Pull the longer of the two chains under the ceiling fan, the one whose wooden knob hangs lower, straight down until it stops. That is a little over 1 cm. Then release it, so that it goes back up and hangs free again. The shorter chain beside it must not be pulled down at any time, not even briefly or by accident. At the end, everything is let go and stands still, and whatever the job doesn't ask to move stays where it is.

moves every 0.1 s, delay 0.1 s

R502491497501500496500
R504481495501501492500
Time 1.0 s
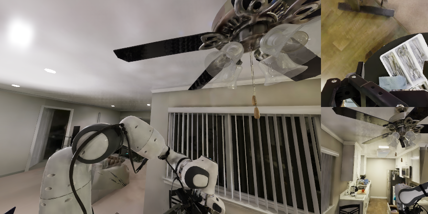C491 R540625377478598498470495595088e447517338

R506463489503502484500
R507447483503503478500
R505437476504504473500
R503433472503504471500
R501434471503504470500
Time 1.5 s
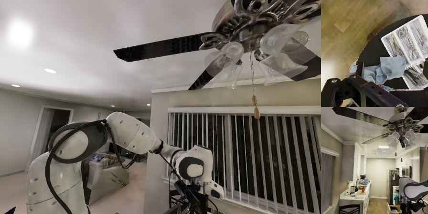C491 R546608375501600504471496596088e434517334

R501437471503504471500
R501439472503505471500
R503440472503505471500
R504441473503505471500
R504441473503505471500
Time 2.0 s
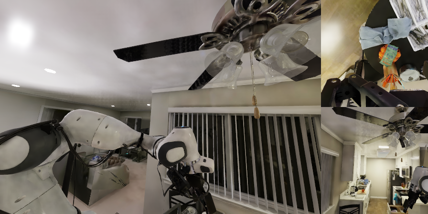C491 R550583368537593509474501597088e410523329

R504441473503505472500
R504441473503505472500
R504440473503505472500
R505440473503505472500
R505441473503505472500
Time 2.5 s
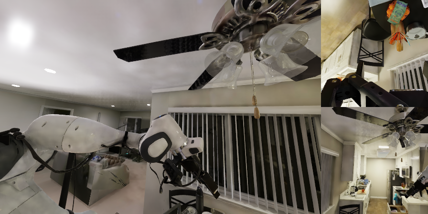C491 R554558360567573512479503598088e396530327

R505441474503505473500
R505441474503505473500
R506441474503505473500
R506441474503505473500
R507442475503505473500
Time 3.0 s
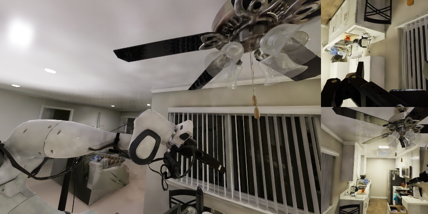C491 R557534353589544512485503599088e389535327

R507442475503505473500
R507442476503505474500
R508442476503505474500
R510441477504505474500
R512448479503504477500
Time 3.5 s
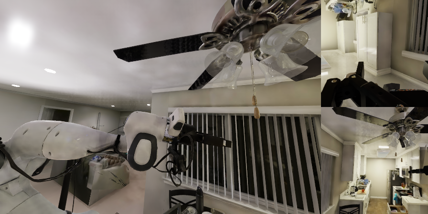C491 R559509346599509509490502600088e390534330

R512453481503504480500
R512462485502503485500
R511467487502503488500
R509478491502502492500
R507487493501502496500
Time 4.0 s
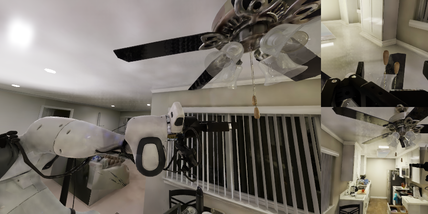C491 R561496341599488507493501600088e396530332

R505493495
R504495495
R503495496
R503496496
R503497497
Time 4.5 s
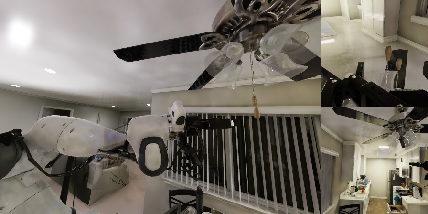C491 R562495340599487506494500600088e397529332

R502498499
hold
hold
hold
hold
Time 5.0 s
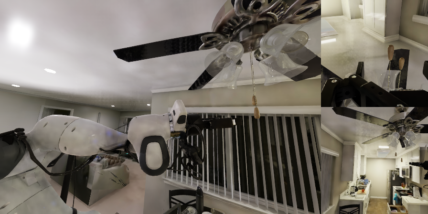C491 R563494340599486505495500600088e398528333

hold
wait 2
R507498501500500500494
R514495503500500500495
R528491506500500500485
R539487508500500500489
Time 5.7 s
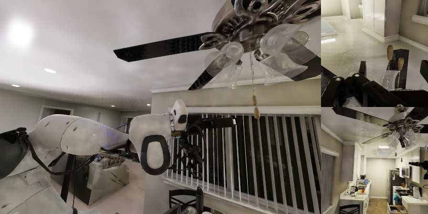C491 R565494341599487505495500600080e401527334

R536488506500500500491
R541487506501500500489
R544485506501500499489
R535487505501500499493
R536486504501500499492
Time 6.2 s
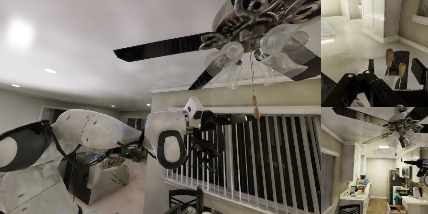C491 R578490343599487505495501600060e412521335

R537487504501500499492
R535486504501500500487
R534487504501500500495
R528489503501500500494
R523492502
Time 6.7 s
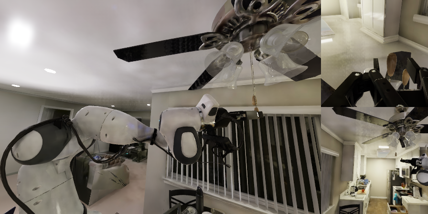C491 R589486345599486506494501600047e423518336

R515494501501500500460
R509496501501500500460
R504497501501500500460
R502498501501500500468
R501499501501500500477
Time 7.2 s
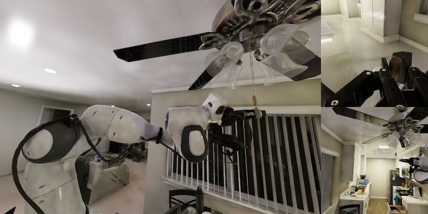C491 R592485345599486506494501600016e428517337

R501499501501500500484
R500499500501500500484
R500499499501501500484
hold
R500499498
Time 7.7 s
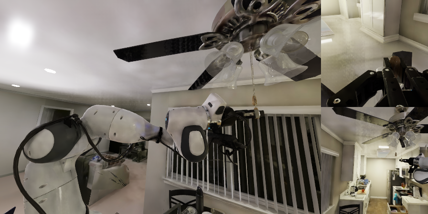C491 R592485346599486506494499600016e428517337

R500499497
R500499496
R500512497499500501490
R500523498499500503490
R500524499
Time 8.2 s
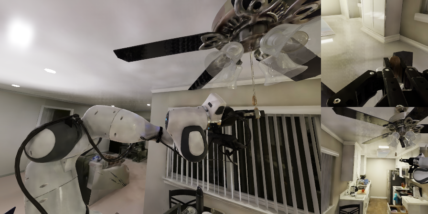C491 R593485345599486505495500600016e428517337

R500533499500500504490
R500541499500500506490
R500544500500500507490
R500545500500500508490
R499543500499500507490
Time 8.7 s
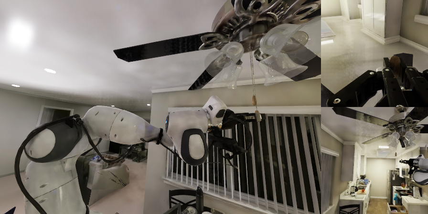C491 R593488345599487505495500600016e428517337

R499545501499500508490
R499548501499500509490
R500551501500499509490
R500554501500499510490
R500557501500499511490
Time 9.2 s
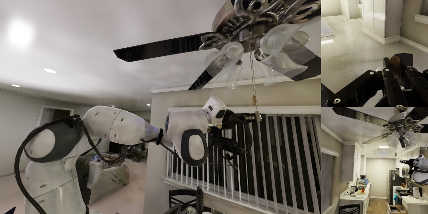C491 R593488344599486505495500600016e428517337

R500558502500499511490
R500558502500499511490
R501558502500499511490
R501558502500499511490
R501558502500499511490
R501558502500499511490
R501558502500499511490
R502558502500499511490
R502558502500499511490
R502544502500499509490
R501529502500499506490
R501518502500499504490
R501507502500499502490
R501501502
R501495502500499501490
R502500503500499502529
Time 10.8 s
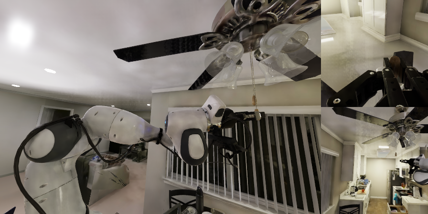C491 R592485344599484505495500600016e428517337

R503507503500499502529
R503506503500499502528
R502506503500499502519
R501505504500499502511
R501504504
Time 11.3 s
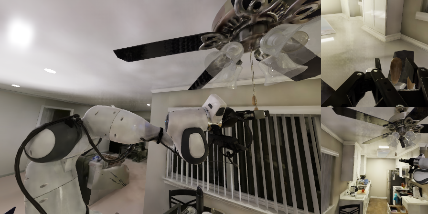C491 R592486344599485504495500600044e428517337

R500504504
R500503504
R499502503
R499501502
hold
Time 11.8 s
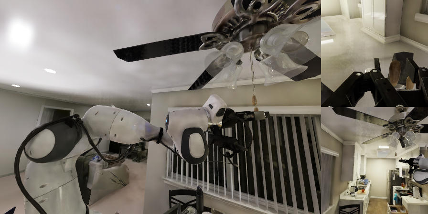C491 R593487345599486505495499600044e428517337

hold
hold
R487502500499500500511
R475504499499500500511
R462508498499500500530
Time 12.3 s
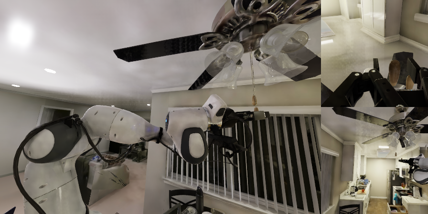C491 R592486345599486505494499600055e426518336

R454512498499500500522
R453514498499500501521
R457515499499500501512
R464514499
R471513499499500501511
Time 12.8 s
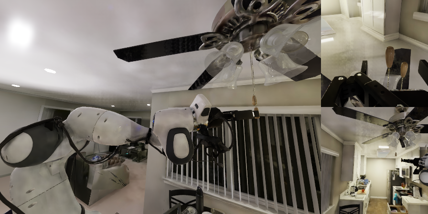C491 R579487344599485505494499600078e415520336

R477512499499500501511
R481511499499500501508
R483510499
R484509500
R485508500
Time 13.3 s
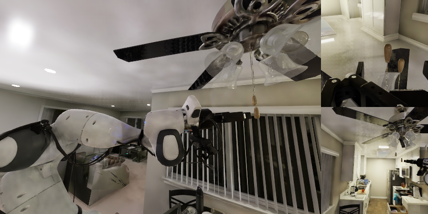C491 R573489344599486505494499600088e408523335

R485508500
R488507500
R491506500
R493506500
R495505500
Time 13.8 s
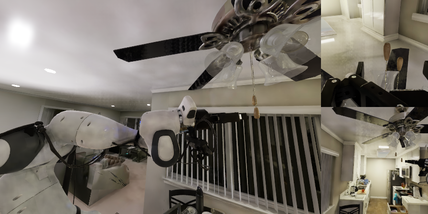C491 R570490343599486505494499600088e405524335

R496505501
R496505501
R496504501
R497503500
R498501500
